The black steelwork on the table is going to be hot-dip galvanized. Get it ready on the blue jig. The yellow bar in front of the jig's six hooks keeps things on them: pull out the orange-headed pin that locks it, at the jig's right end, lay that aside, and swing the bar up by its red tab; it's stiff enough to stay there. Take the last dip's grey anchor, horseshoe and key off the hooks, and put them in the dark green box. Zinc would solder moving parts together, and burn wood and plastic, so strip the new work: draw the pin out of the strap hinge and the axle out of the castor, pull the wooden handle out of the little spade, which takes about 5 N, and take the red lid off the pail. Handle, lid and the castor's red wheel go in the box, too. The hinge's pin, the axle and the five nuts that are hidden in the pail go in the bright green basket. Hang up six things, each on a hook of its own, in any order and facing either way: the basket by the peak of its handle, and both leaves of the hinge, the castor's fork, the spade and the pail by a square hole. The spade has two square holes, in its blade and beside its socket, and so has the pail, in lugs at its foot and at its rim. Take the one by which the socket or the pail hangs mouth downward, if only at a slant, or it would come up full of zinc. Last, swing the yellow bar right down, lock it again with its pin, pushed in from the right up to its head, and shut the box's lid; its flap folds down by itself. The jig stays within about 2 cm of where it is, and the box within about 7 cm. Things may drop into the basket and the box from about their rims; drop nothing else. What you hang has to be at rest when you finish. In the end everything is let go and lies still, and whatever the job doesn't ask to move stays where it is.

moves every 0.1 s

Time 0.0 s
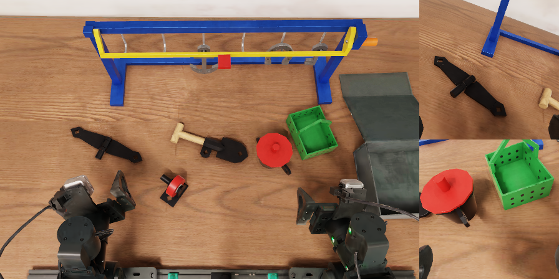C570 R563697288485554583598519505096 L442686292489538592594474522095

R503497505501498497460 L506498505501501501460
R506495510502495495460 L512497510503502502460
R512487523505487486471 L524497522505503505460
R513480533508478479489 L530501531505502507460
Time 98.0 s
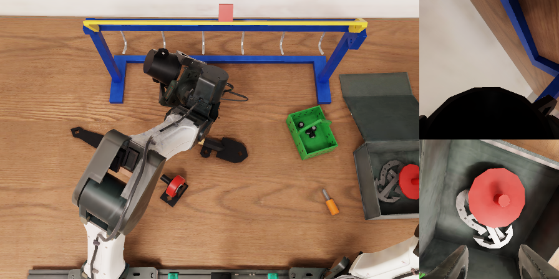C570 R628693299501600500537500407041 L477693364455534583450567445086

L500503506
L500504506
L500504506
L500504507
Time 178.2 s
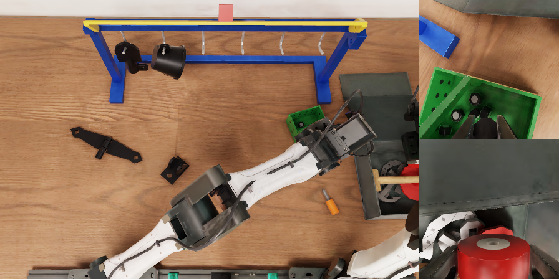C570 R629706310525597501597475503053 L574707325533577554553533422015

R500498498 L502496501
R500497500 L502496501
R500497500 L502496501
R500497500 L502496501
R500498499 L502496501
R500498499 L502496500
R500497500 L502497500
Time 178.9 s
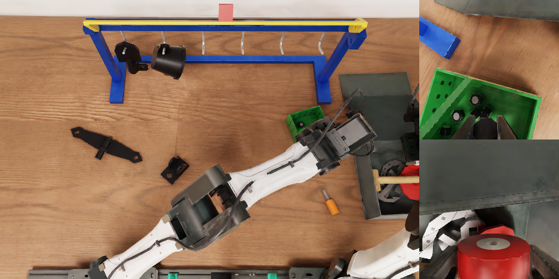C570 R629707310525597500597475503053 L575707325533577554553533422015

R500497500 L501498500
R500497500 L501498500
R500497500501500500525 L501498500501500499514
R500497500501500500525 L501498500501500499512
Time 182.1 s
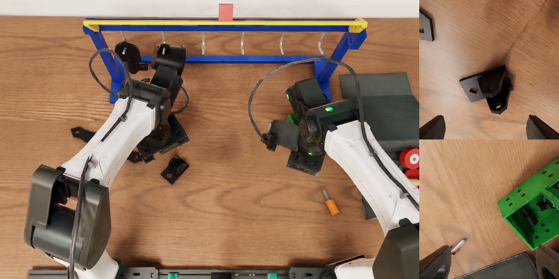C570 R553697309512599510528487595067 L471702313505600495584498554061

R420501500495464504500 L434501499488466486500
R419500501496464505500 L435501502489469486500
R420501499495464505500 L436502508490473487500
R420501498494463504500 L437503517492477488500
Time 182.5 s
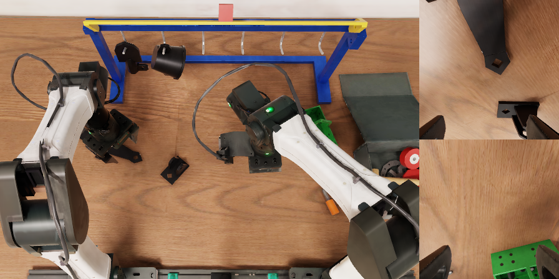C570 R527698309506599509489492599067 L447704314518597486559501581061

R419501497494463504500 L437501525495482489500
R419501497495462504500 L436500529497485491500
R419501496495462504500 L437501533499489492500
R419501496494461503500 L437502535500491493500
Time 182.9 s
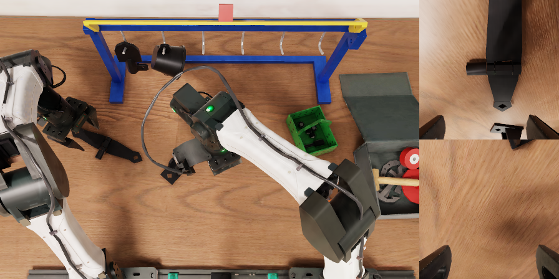C570 R505699309503600506456496590067 L427705321527595483545503589061

R423502495494463503500 L444502535501494495500
R427503495495464504500 L450502535502497496500
R448513495496474504500 L472512525503499497500
R467523496497482504500 L489522516503500498500
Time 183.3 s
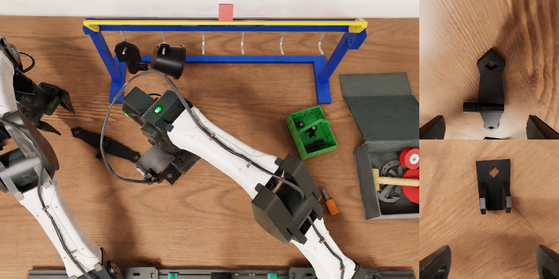C570 R482702309501600503426499567067 L409708333530594485541502591061

R485523496496491502500 L501521505501500497500
R491519497497495502500 L505518499500499497500
R495513495497497501500 L506514495498499496500
R497510493496498501500 L505508494498498496500
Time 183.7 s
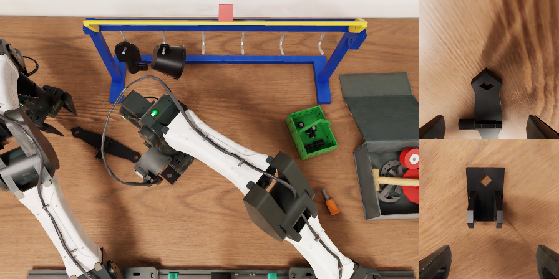C570 R479706310500600503423498563067 L409712334529595486541501591061

R498508492496499500500 L504502497499498496500
R498507493496499500500 L504502496499498496500
R498507493496499500500 L504502497499498496500
R497507493496499500500 L504502497499498496500
R498507493496499500500 L504502497499498496500
R497507493496499500500 L504502497499498496500
R497507493496499500500 L504502497499498496500
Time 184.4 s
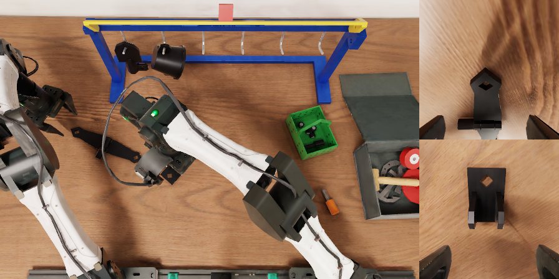C570 R479707310500600503422498563067 L409713334529595486541500591061

R497507493496499500500 L504502497499499497500
R497506494496499501500 L504503497499499497500
R497505494496499501500 L503503497499499497500
R498505494497499501500 L503502497499499497500
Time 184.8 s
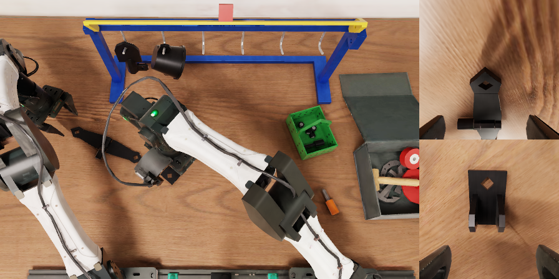C570 R479707309499600502422499563067 L409713334530594486541500591061

R498504495 L503502497499499497500
R499504495 L503502497499499497500
R498504495 L503502497499499497500
R499504495 L503502498499499497500
R499504495 L503502498
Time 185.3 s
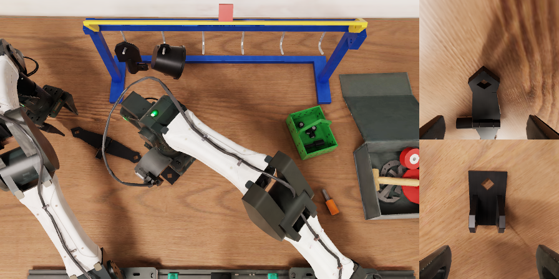C570 R479707309499600502422499562067 L409713334531594487541500591061

R499504495 L503502497
R498503495 L502502497
R498503495 L502503497
R499503496 L502502498
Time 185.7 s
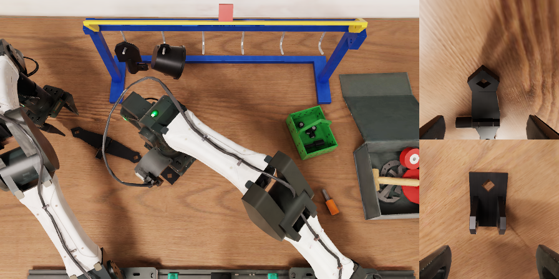C570 R479708309499600501422499562067 L410713334531594487541499591061

R499503496 L502502498
R499503497 L501502498
R499502497 L501502498
R498502497 L501502498
R498502497 L502502498
R499502497 L502502498
R499502497 L501502498
R499502497 L501502498
R499502497 L501502498
R499507497 L501502498
R499512497499501500500 L501502498
R500521496 L501502498
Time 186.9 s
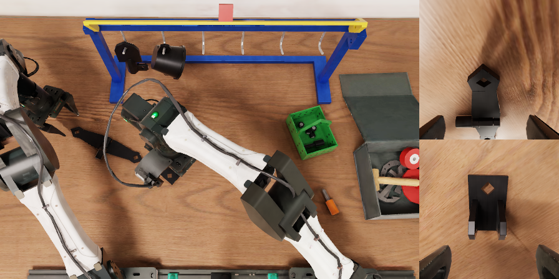C570 R479709309499600501422499562067 L410713334532594486541499591061

R501528496499502499500 L501502499
R502530495498502498500 L500502499
R502530495498503498500 L500502499
R502523495498503499500
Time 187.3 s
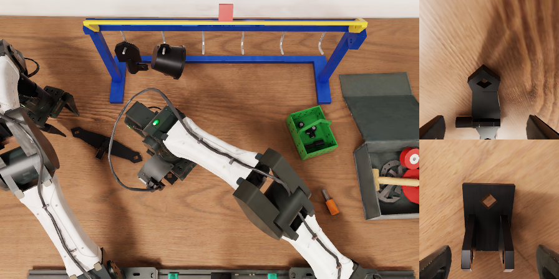C570 R479719308499600500422499563067 L410713334532594486541500591061

R502517495499503499500
R501510496499503499500
R500506497
R500504498499502499460
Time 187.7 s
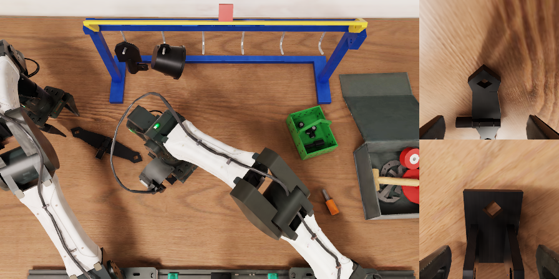C570 R479721308499600500422499563056 L410713334532594486541500591061

R500504498499502499460
R500503498499502499460
R500503499500502500466
R499503499500502500466
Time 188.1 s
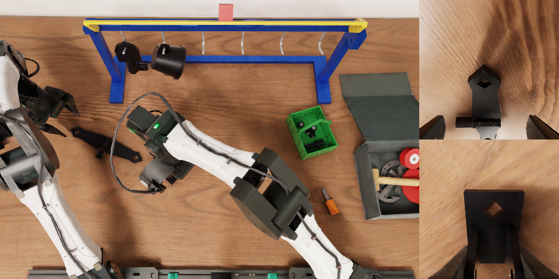C570 R479721308499600500423499563034 L410713334532594486541500591061

R500503498499502499466
R500497498
R500490499
R501478501500503501490
R500466505502505503490
R508462513507514508490
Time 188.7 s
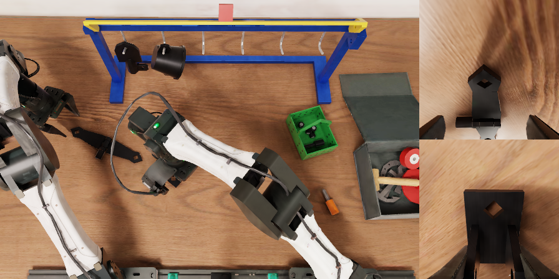C570 R482720306503600497423504564034 L410713334532594486541500591061

R517457521511524513490
R532454526514534516490
R544456530514541517490
R549461530514544518490
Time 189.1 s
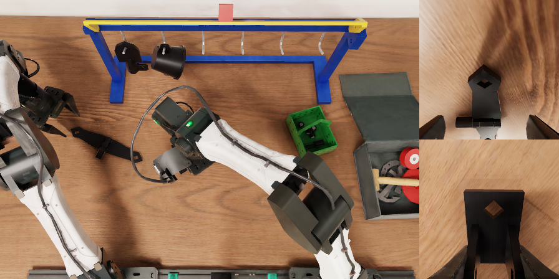C570 R489712311489599509442486580034 L410713334532594486541500591061

R551464527513545518490
R551465526513545519490
R551465527513545520490
R552465528513545521490
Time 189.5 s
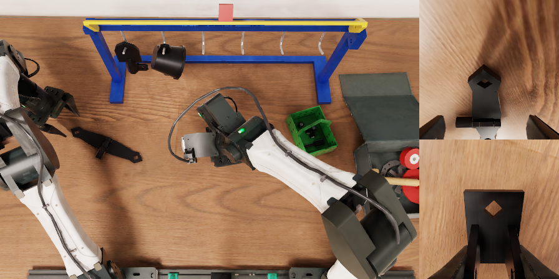C570 R504705318478593529484467593034 L410713334532594486541500591061

R552465528513544522490
R553466527513543523490
R553466526513543524490
R554466526513542525490
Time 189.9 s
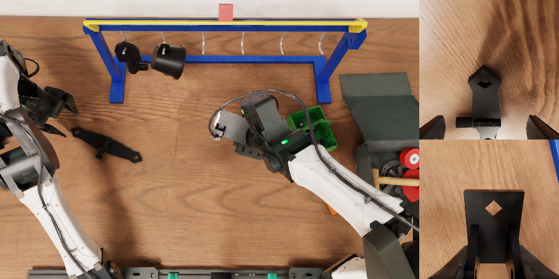C570 R520698326474582552530456584034 L410713334532594486541500591061

R555466526514541527490
R555466526515540528490
R556467524515539529490
R556467523516538530490
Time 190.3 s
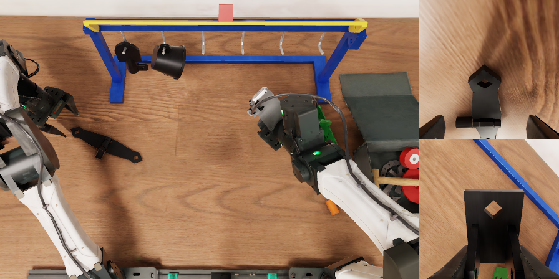C570 R538690336479562575574460554034 L410713334532594486541500591061

R557467523516537531490
R557467522517535531490
R557467521518533532490
R553469518518529530490
